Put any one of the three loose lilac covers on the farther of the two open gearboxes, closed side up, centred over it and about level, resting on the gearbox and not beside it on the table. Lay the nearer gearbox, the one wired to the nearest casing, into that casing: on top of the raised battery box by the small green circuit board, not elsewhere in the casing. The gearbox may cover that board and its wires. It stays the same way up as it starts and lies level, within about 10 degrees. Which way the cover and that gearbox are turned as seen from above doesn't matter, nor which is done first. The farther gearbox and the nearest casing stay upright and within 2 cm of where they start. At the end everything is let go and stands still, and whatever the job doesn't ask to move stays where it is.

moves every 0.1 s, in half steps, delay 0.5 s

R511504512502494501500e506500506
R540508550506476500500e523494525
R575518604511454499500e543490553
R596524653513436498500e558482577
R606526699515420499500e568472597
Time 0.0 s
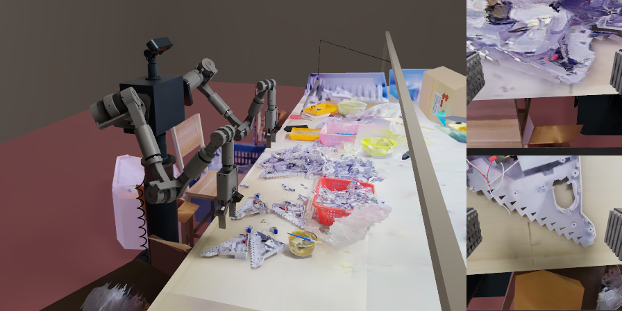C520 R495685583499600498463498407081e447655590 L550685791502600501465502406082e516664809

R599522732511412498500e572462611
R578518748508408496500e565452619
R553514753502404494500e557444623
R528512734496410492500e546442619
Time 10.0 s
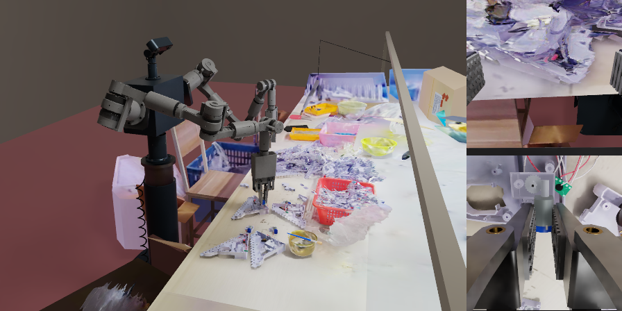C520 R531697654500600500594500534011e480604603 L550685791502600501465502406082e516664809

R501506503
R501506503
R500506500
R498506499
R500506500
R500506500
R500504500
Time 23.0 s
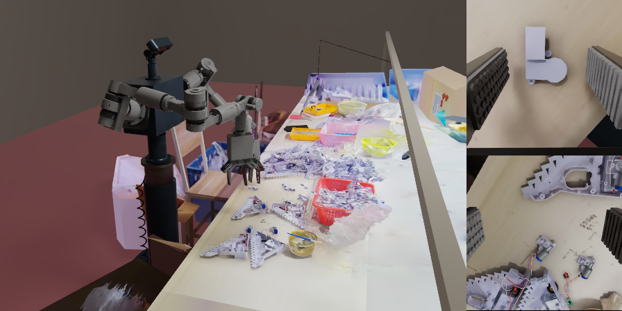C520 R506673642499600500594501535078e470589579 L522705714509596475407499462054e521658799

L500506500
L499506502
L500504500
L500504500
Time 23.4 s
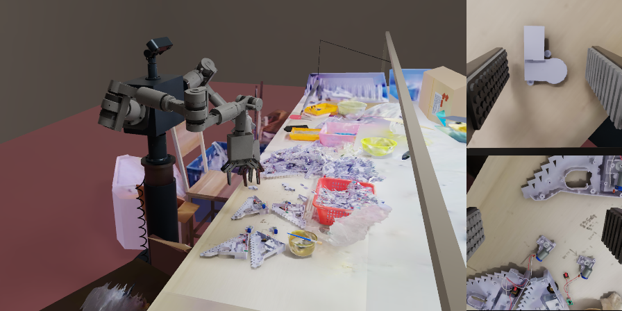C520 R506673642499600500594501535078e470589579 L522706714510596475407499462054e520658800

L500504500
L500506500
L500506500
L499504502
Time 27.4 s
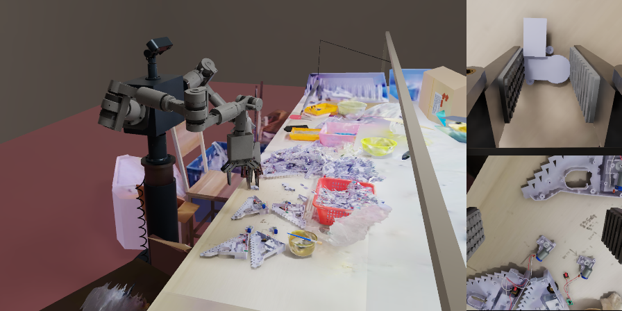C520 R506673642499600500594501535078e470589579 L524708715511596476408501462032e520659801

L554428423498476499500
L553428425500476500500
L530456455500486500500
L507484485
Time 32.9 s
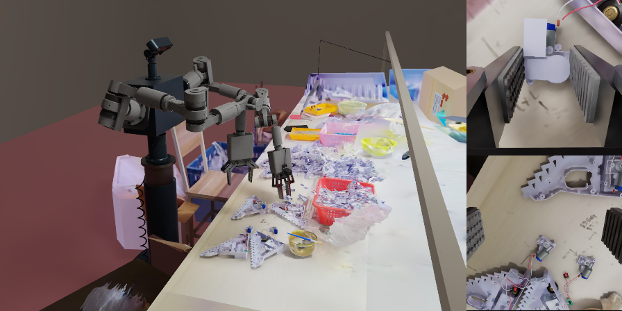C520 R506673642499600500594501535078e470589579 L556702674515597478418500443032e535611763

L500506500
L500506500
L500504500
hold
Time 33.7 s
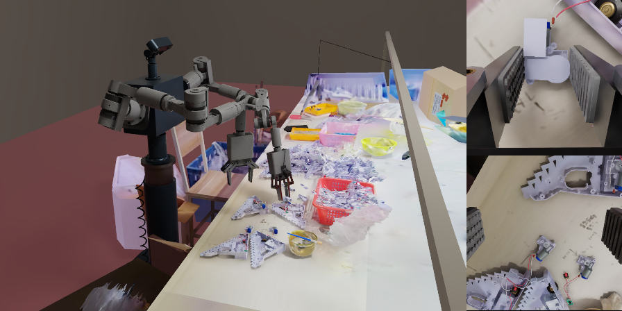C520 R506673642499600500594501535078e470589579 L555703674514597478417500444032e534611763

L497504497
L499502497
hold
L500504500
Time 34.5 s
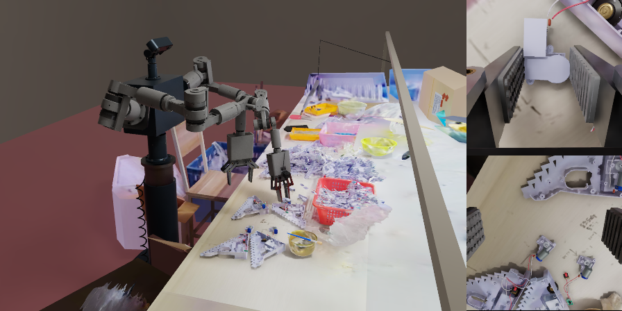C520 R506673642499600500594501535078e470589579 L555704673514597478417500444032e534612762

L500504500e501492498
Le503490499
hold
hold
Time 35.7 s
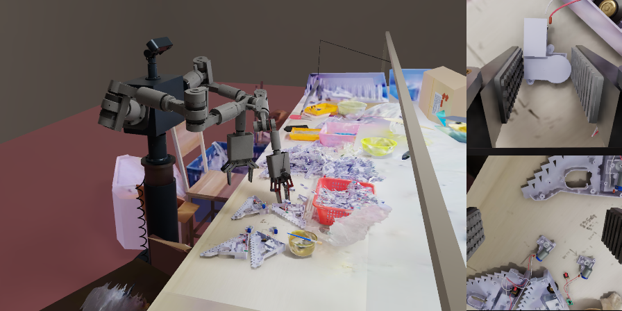C520 R506673642499600500594501535078e470589579 L554706672514597478417500444039e533612761

L500476500
L500452500
L494426513
L485410525
L493444515
L499482502
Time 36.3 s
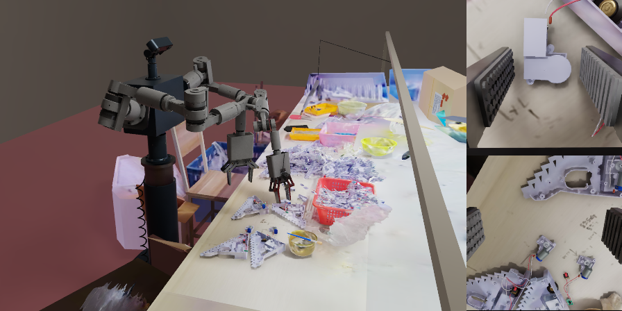C520 R506673642499600500594501535078e470589579 L554706673514597479417500444047e534611762

hold
hold
hold
hold
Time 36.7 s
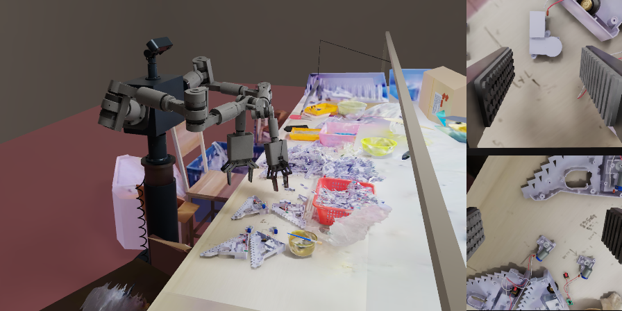C520 R506673642499600500594501535078e470589579 L552691676514597479417500444047e538604766

hold
hold
hold
hold
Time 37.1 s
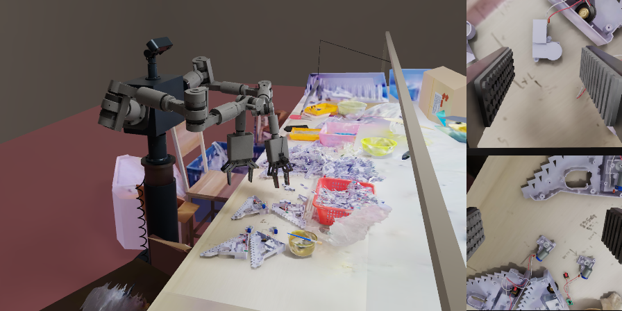C520 R506673642499600500594501535078e470589579 L553690676515596478417500444047e538602766

hold
hold
hold
hold
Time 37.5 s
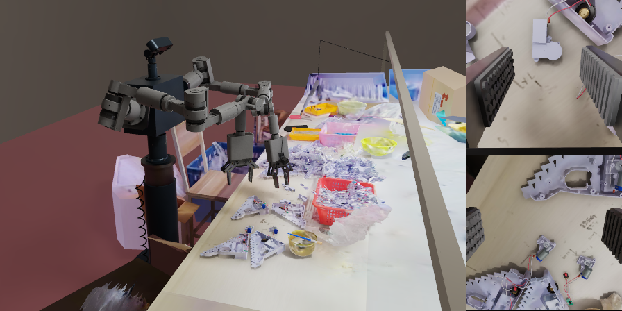C520 R506673642499600500594501535078e470589579 L553690676515596478417500444047e538602766

hold
hold
hold
hold
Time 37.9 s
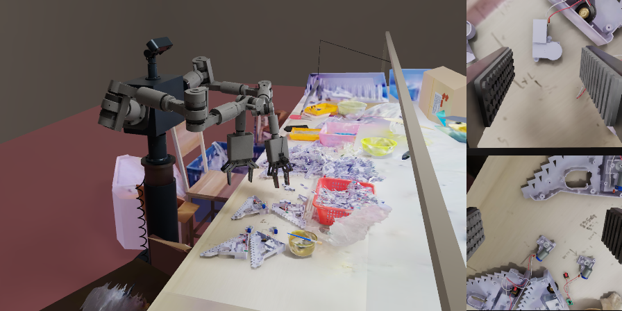C520 R506673642499600500594501535078e470589579 L553690676515596478417500444047e538602766

done
